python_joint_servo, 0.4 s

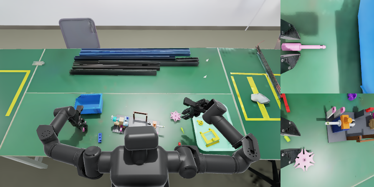R joints 27 -85 -28 -124 -30 41 64, 388 -322 234, 12 40 -91, 97 -26 1, 28. L joints 122 109 106 -79 100 67 17, 356 485 18, 2 0 -100, 0 -100 0, 34. Camera -161 -12 1384, 54 1 -84, 1 -100 -1
right.servo_j([0.465, -1.486, -0.485, -2.168, -0.532, 0.723, 1.116])
right.gripper.move(0.028)
left.servo_j([2.129, 1.901, 1.841, -1.372, 1.746, 1.176, 0.294])
left.gripper.move(0.034)

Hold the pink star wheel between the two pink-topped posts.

right.servo_j([0.592, -1.809, -0.443, -2.080, -0.885, 0.718, 0.768])
right.gripper.move(0.097)
left.servo_j([2.089, 1.859, 1.867, -1.417, 1.815, 1.239, 0.355])
left.gripper.move(0.035)
